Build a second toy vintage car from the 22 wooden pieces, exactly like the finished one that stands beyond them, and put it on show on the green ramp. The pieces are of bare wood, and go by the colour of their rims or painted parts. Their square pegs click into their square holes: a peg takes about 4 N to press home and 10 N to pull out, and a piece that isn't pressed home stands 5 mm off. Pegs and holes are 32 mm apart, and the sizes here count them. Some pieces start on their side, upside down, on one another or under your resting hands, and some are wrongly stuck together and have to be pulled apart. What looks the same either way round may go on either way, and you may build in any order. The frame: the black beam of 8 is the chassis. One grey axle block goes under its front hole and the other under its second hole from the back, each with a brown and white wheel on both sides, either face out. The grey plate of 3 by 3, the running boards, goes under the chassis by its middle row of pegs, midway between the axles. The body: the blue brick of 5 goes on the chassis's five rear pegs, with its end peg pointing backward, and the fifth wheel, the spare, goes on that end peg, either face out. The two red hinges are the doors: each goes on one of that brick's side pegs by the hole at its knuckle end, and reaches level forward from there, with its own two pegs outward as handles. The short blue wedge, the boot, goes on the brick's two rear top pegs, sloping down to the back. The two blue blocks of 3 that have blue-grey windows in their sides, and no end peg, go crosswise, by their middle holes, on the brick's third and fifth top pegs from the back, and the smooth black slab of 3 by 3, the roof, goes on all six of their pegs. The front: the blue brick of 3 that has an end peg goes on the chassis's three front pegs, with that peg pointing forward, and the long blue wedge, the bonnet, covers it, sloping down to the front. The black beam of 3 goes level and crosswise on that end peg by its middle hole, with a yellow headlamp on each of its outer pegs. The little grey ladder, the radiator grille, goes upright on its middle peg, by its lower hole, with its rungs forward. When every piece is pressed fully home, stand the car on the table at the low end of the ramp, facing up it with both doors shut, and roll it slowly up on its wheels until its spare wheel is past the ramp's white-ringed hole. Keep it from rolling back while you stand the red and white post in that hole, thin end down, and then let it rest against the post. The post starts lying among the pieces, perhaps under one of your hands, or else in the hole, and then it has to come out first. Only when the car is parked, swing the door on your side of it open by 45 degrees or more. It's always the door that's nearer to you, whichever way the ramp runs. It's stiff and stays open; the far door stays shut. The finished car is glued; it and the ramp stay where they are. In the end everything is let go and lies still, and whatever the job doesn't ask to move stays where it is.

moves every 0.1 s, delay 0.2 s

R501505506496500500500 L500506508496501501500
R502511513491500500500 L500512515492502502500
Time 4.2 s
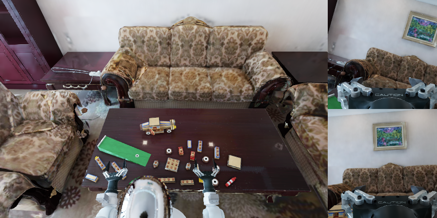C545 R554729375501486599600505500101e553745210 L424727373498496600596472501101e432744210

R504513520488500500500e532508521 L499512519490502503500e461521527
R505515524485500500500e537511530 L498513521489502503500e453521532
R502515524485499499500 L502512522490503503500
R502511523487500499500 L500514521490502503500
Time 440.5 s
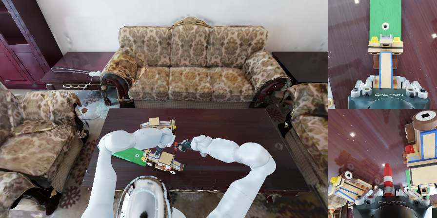C545 R514774421442570542441500419019e593661331 L478787408476597509536501593048e435664358

L496511503e495514503
L497509502e494513502
L499509502
L498510502
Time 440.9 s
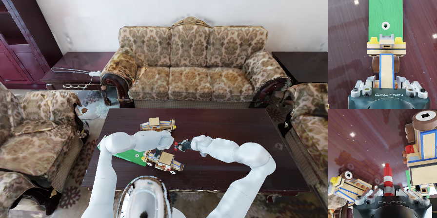C545 R514774421442570542441500419019e593661331 L475793409476597509536501593048e434669359

L498507502
L498506502
L497506502
L497507502
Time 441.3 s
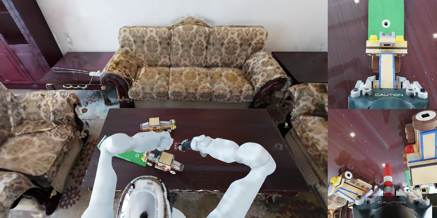C545 R514774421442570542441500419019e593661331 L475797409476597509536501593048e433672360

L497507502
L497506502
L498503501501500501460
L499501501501500501460
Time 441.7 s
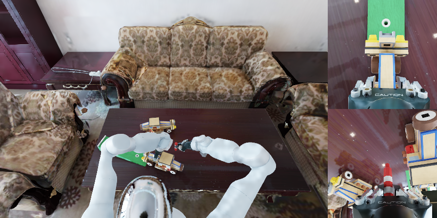C545 R514774421442570542441500419019e593661331 L474799409476597509536501593048e433674360

L500500501500500500462
L500500500500500500470
L500500500500500500470
L500500500500501500470
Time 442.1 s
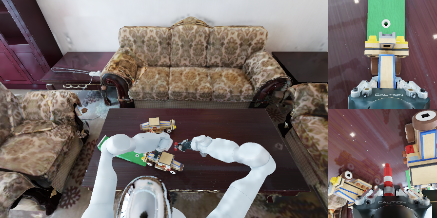C545 R514774421442570542441500419019e593661331 L474800410476597509535500594031e433674360

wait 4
L494500503500500500506
L488500505
L482499507
L480499508
L480498507501499502500
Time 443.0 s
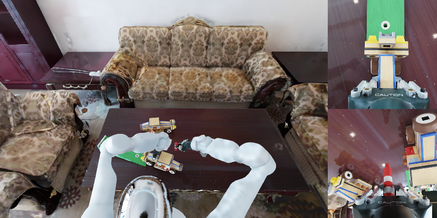C545 R514774421442570542441500419019e593661331 L472800411476597509536500593031e432674360

L481497507
L481497507
L480497508501500502500
L480497508
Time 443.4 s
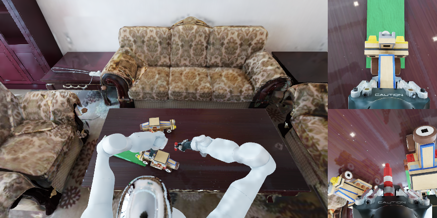C545 R514774421442570542441500419019e593661331 L464799413475596510536500593031e429673359

L481498507501500502500
L480498507
L481498507501499502500
L481498507
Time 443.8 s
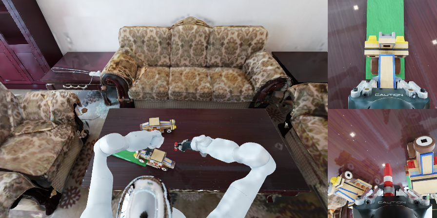C545 R514774421442570542441500419019e593661331 L457798416472596511536500593031e426672359

L481497508500499502500
L479497508
L479497508501499502500
L479497508e498494499
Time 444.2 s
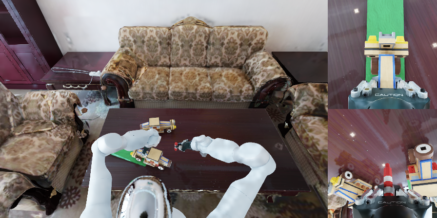C545 R514774421442570542441500419019e593661331 L451797419470595511536500593031e424671359

L480497508501499502500e499494499
L479497508
L481496508501500502500
L479496508
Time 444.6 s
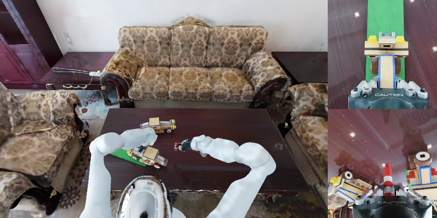C545 R514774421442570542441500419019e593661331 L443797421468594512536500593031e422669358

L480498508501499502500
L480499508
L481498508501499502500
L480497508
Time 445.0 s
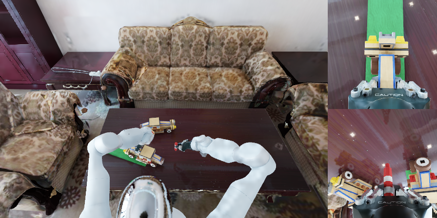C545 R514774421442570542441500419019e593661331 L436796424466593513536500593031e420669358

L480496508501500502500
L479496508e499495499
L480496507e500495499
L480496507501499502500
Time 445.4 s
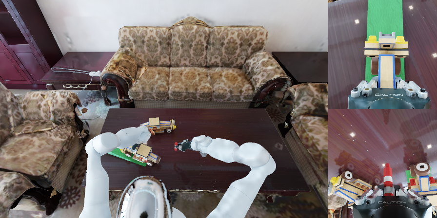C545 R514774421442570542441500419019e593661331 L429795427464592514536500593031e418668358

L481498507
L480498508
L478497509
L479497509
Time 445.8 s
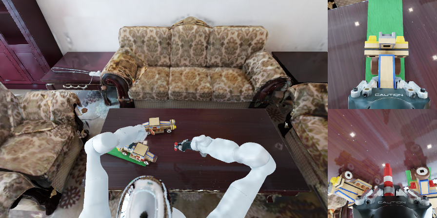C545 R514774421442570542441500419019e593661331 L423794429463592514536500593031e418667357

L480496508
L480495508
L479495508
L479497508e499499500
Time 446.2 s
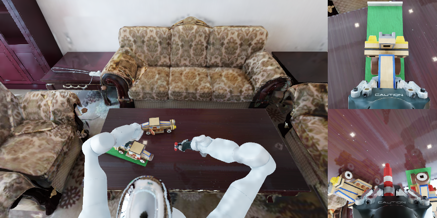C545 R514774421442570542441500419019e593661331 L415793432463592514536500593031e415668357

L479499508e501500500
L479498508
L480497507
L480496507
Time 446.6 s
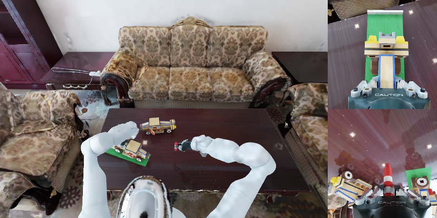C545 R514774421442570542441500419019e593661331 L408792435463592514536500593031e414667357

L479496507
L479498508
L479500508
L479499507
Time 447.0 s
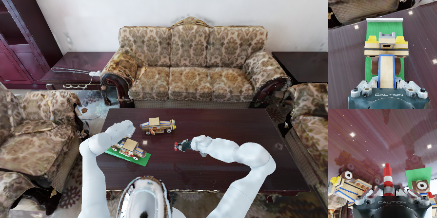C545 R514774421442570542441500419019e593661331 L401791438463592514536500593031e412668356

L480497507e500502500
L480496506e501502501
L480496507
L480497507
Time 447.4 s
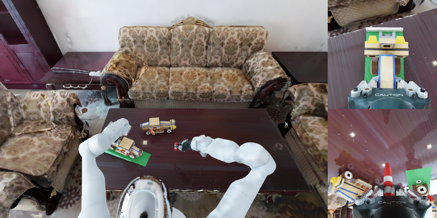C545 R514774421442570542441500419020e593661331 L394790441463592514536500593031e411670356

L478497507
L478497507
L479496507
L486497504
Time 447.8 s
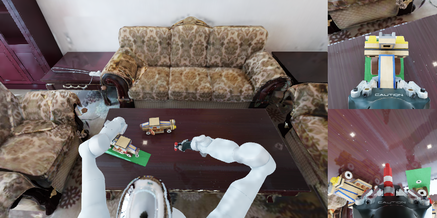C545 R514774421442570542441500419020e593661331 L387789443463592514536500593031e410671356

L487498503
L487500504
L486500504
L490500503
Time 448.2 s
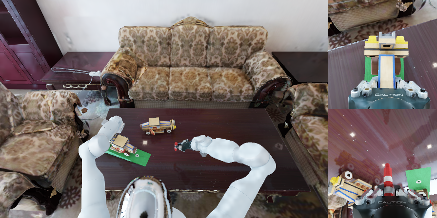C545 R514774421442570542441500419020e593661331 L383788445463592514536500593031e409674356

L492500502
L491499502
L491498502
L491498502
